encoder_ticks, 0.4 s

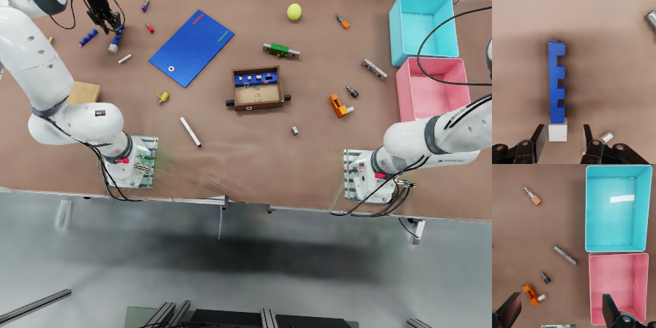R joints -4 -2 -2 -86 -1 83 -3, 529 -584 495, -4 0 -100, -4 -100 1, 85. L joints 13 31 0 -104 4 118 17, 550 667 69, -29 2 -96, -11 -99 1, 44. Camera -246 9 1035, 22 1 -98, 6 -100 0
1999,2025,2030,1064,2038,2995,2012,85,2194,2402,2053,870,2098,3386,2236,44

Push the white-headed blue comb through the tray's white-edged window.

1999,2025,2030,1064,2038,2995,2012,85,2196,2426,2056,894,2113,3386,2256,44
